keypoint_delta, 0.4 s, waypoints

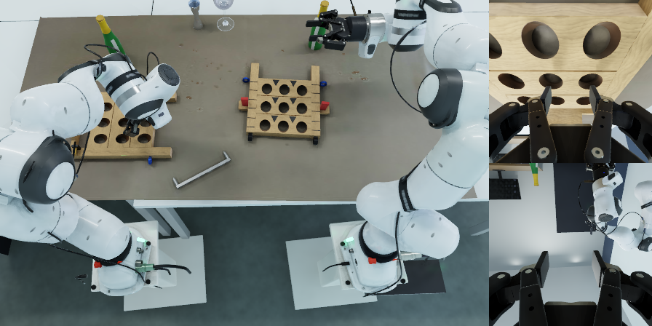R 188 878 807, -99 -7 -10, 10 0 -99, 54. L -416 1097 607, -59 81 0, 0 0 -100, 54. Camera 1160, -1 92 39, 100 2 0

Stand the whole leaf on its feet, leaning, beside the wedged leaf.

R500500500500500495500500504 L479528499503502505503502496
